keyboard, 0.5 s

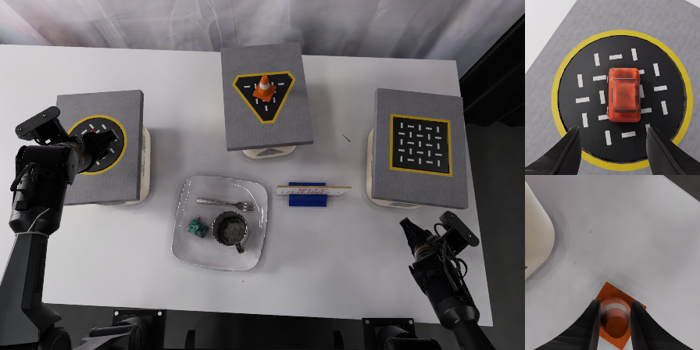R 386 787 65, 40 87 29, 59 0 -81, 23. L -379 641 242, -28 87 41, 83 0 56, 48. Camera 859, -1 96 29, 100 1 0

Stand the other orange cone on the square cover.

R> a4 r54 w5 q3 l1 x23 L> d11 r5 s56
